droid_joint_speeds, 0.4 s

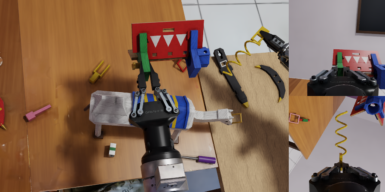R joints 33 39 -106 82 -15 -2 38, 670 -179 248, 76 63 -15, -10 34 93, 7. L joints 23 -52 45 -114 -46 -5 -76, 567 110 294, 100 8 -3, 9 -100 5, 14. Camera 294 213 872, 34 -16 -93, -6 -99 14

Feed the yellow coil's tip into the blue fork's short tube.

[-0.55, 0.44, 0.63, -0.29, 0.41, -0.61, 0.37, 1.00, 0.02, -0.46, -0.68, 0.42, -0.46, 0.19, -0.06, 1.00]
